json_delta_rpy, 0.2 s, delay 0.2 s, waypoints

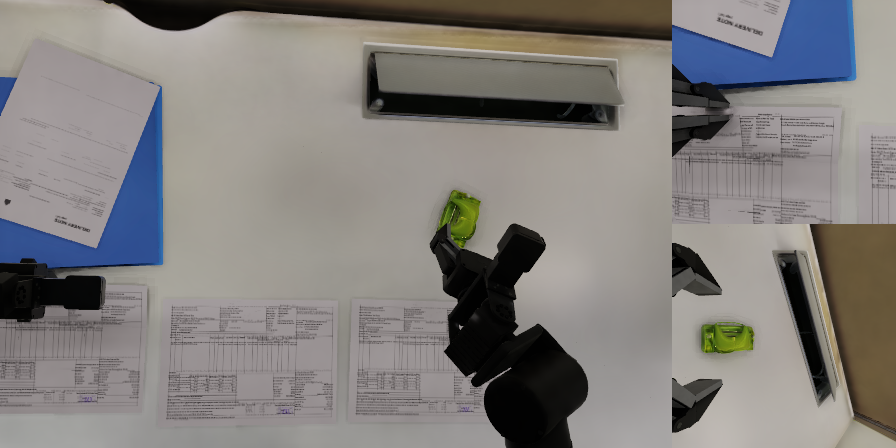R 325 -325 131, 63 -23 -74, -35 -94 0, 90. L 238 340 36, 1 0 -100, -100 0 -1, 9. Camera 268 -8 950, 9 -12 -99, 2 -99 12

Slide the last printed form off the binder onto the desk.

{"right": {"position": {"x": 0.4, "y": 0.3, "z": -0.8}, "rotation": {"roll": -0.1, "pitch": 0.7, "yaw": 0.0}}, "left": {"position": {"x": -15.7, "y": -0.9, "z": -13.5}, "rotation": {"roll": 0.0, "pitch": 0.7, "yaw": -0.2}, "grip": 0.00}}
